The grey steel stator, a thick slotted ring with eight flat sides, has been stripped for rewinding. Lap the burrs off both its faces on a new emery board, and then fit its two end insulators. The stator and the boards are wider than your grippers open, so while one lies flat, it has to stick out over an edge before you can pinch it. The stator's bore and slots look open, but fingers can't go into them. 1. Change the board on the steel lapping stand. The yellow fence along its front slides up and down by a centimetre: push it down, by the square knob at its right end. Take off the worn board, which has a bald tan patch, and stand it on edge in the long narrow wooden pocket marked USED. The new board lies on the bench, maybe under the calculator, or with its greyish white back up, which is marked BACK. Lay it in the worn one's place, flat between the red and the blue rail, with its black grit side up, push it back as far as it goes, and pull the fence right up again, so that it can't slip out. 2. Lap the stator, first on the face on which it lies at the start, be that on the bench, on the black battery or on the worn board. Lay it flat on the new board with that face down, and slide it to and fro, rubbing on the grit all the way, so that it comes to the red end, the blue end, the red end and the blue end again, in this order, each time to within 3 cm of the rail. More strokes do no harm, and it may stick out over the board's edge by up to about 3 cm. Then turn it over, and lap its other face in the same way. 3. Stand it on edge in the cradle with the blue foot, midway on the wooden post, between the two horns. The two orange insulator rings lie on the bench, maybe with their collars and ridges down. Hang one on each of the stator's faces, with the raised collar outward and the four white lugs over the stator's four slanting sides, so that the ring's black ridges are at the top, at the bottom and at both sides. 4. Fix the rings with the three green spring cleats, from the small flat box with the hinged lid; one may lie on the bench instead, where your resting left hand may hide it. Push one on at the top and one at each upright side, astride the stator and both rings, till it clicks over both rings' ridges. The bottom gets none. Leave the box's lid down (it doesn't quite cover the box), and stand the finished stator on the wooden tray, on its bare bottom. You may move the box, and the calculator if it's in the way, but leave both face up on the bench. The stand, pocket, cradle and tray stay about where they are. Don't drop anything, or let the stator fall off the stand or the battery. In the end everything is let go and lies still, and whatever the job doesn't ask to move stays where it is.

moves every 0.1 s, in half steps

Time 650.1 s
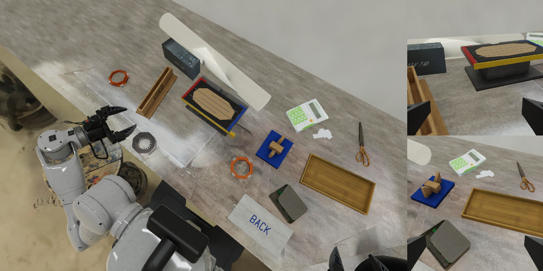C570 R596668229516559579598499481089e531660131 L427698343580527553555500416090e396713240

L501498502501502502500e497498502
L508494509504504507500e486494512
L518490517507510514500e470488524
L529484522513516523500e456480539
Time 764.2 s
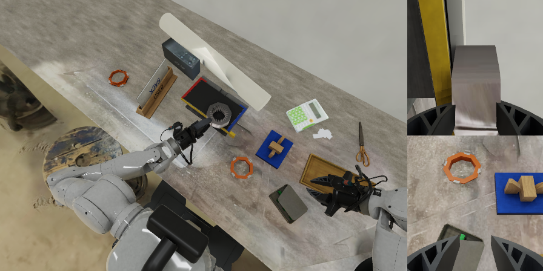C570 R586689276453582534558500581029e586648183 L506710345580501560501400500038e378698277

L504422495
L502428496
L503446501507500493490
L503476501504500495490
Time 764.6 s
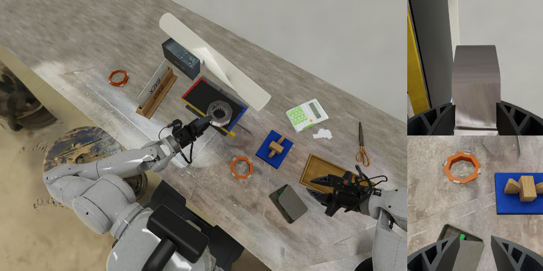C570 R586689276453582534558500581029e586648183 L506704344580503560503400502038e377696279

L503478501504500495490
L503476501504500495490
L503476501506500494490
L503476501506500494490
L501476502506500494490
L503472501507502496490e499496506
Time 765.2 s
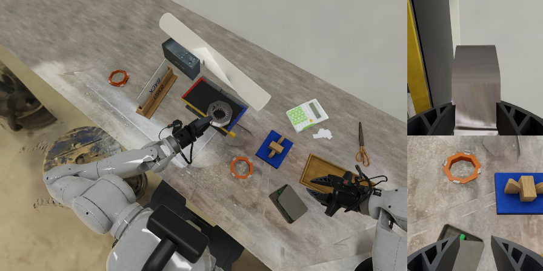C570 R586689276453582534558500581029e586648183 L506704343580503559502400502038e377695279

L509468499509508499490e497488517
L517462496517514503490e494476530
L520454494523522506490e492462546
L525450491527528511490e490446554
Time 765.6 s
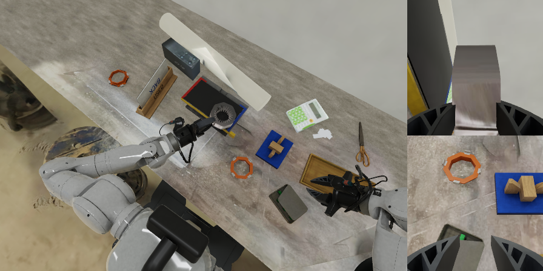C570 R586689276453582534558500581029e586648183 L509702341587505549509401494038e376689285

L526446488532534515490e491432563
L523446485534538518490e494416567
L519450482534540523490e496400567
L514450481538542528490e502386561
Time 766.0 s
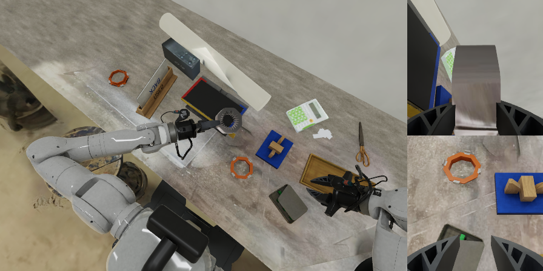C570 R586689276453582534558500581029e586648183 L513698336596515524522407471038e374672297

L505452482540542531490e506374553
L496454483538542535490e513364542
L487458484535540539490e522354529
L477458491538536542490e528350513
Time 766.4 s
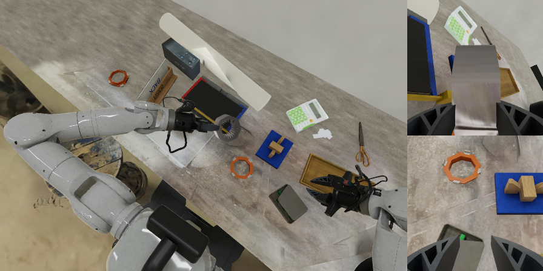C570 R586689276453582534558500581029e586648183 L510695330591541500534426443038e378645304

L469456497537534545490e534354494
L461454499534530547490e541358478
L457452504531524547490e545364463
L453452505531518547490e548376449
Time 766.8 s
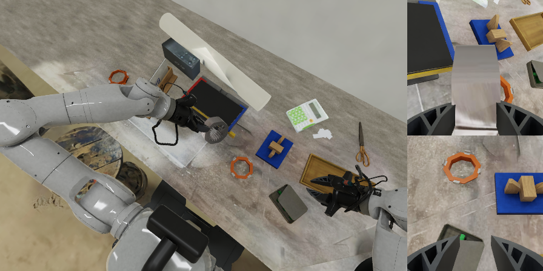C570 R586689276453582534558500581029e586648183 L501691329572569494542450424038e384621302

L451448506528514546490e550388441
L453446505526510543490e551402435
L457446507523506538490e549418432
L461448502520504534490e545432434
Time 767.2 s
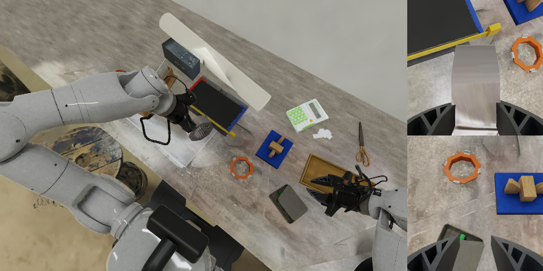C570 R586689276453582534558500581029e586648183 L487684328540591502547481414038e395600289

L466452503519502528490e540448440
L478458503514500522490e534460449
L485466503510500515490e525472462
L495474503507500507490e512484475
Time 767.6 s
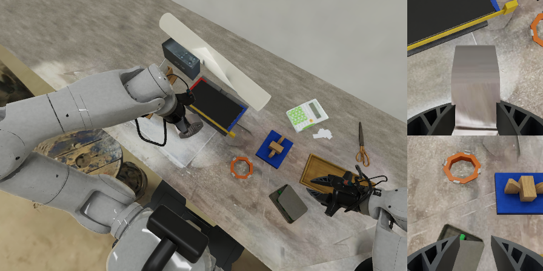C570 R586689276453582534558500581029e586648183 L481679328525597508549495413038e402592280

L503480505e503494486
L508484504
L509488503
L509488503
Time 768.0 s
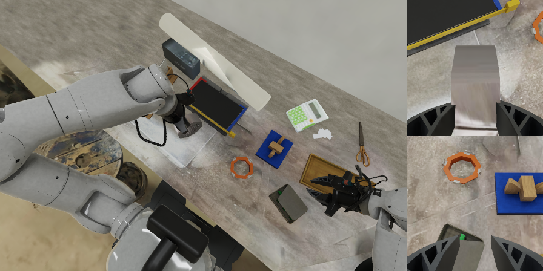C570 R586689276453582534558500581029e586648183 L481678328524597509549496413038e402592279

L508488504
L508488504
L508488504
L508488504
L508488504
L507492503
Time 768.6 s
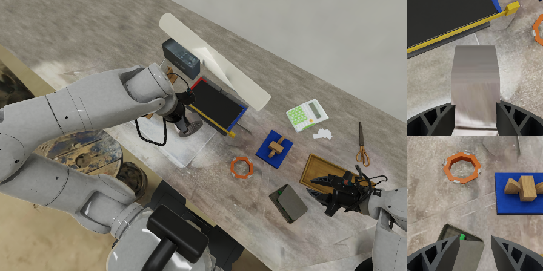C570 R586689276453582534558500581029e586648183 L481677328524596510549497413038e402592279

L506496501
L503496501
L501498502e497500499
L502500506502502499490e497502502
L501502512504504499490e494506506
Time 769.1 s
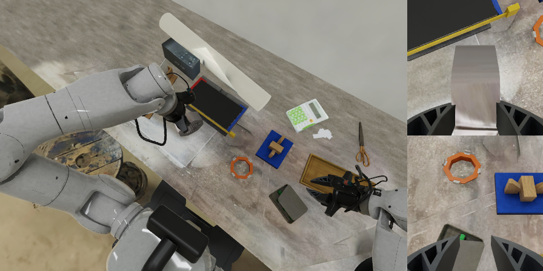C570 R586689276453582534558500581029e586648183 L481677329525596511548498412038e402592279

L501506516506504498490e492508513
L500508522508506497490e489512517
L500512526509508499490e488514522
L500516529509508499490e489516527
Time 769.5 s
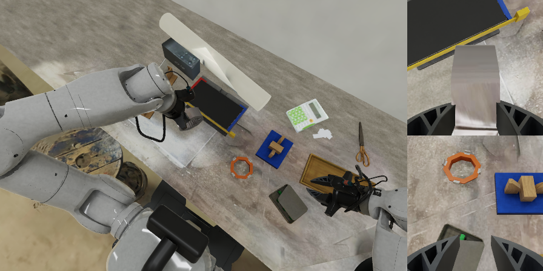C570 R586689276453582534558500581029e586648183 L481678333526595516545502411038e400594282

L500518533511510498490e485520529
L503518537513510498490e482524531
L504520538512512497490e482528534
L507520543516514495490e480530535
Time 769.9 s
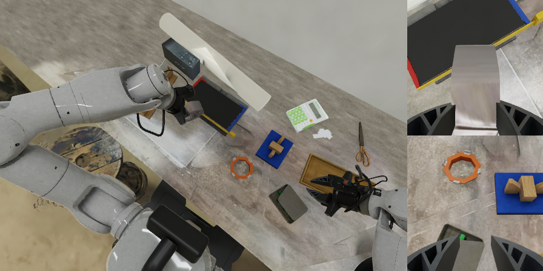C570 R586689276453582534558500581029e586648183 L482682343530592524537512408037e396599289

L510520544517512493490e480534535
L509522547518514495490e478538536
L514522546520516494490e478542539
L518520546521516491490e477548537
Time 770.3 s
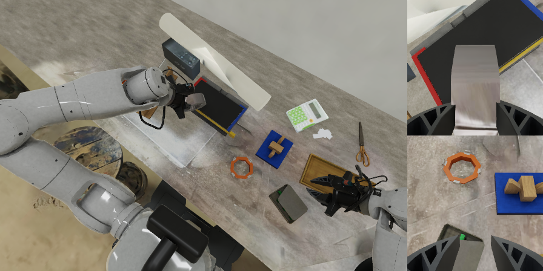C570 R586689276453582534558500581029e586648183 L483685354536587534528525407038e392607296

L518518546522516490490e475552535
L520516544522516490490e476554533
L521516543524516489490e477558530
L523514542524516489490e475562528
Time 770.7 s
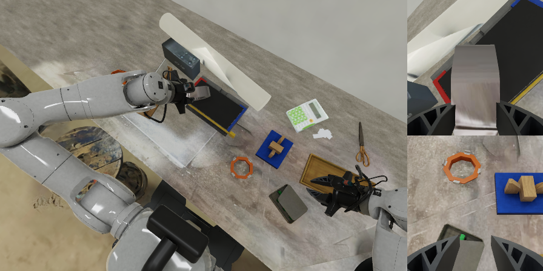C570 R586689276453582534558500581029e586648183 L487688364546577544519539410038e387618302

L524512539524516486490e476564525
L524508537526514485490e477568520
L522508533527514487490e477570515
L522506526527514487490e477572513
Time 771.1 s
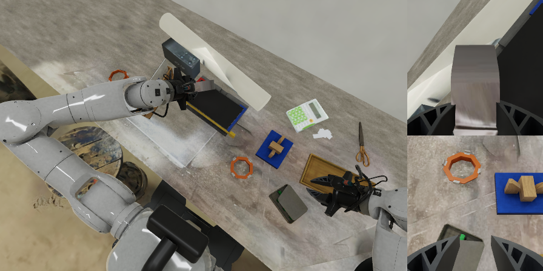C570 R586689276453582534558500581029e586648183 L490690372557564552514555418038e382632305

L522502522529514486490e478574507
L519500518529514486490e479574502
L516498513529512486490e481574496
L513498508527512487490e482576490
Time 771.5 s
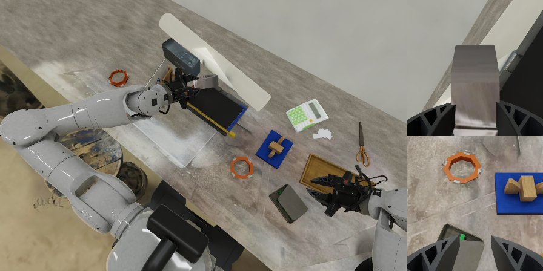C570 R586689276453582534558500581029e586648183 L493691376567547558512570429038e378646305

L512498504527512487490e482576488
L509500499528510488490e483574482
L501504494529508490490e485570477
L504494488528508488490e487570473
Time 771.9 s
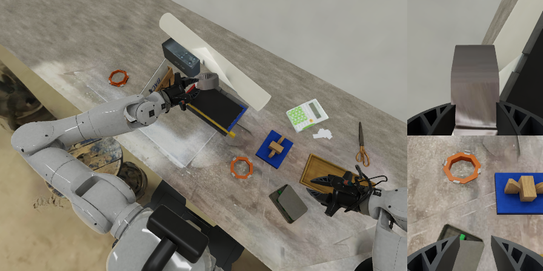C570 R586689276453582534558500581029e586648183 L493693377573531561512582444038e375661301

L505484485530508487490e488566467
L499498484526506492490e491564465
L497498478527506494490e492560462
L497498473526506495490e492556459
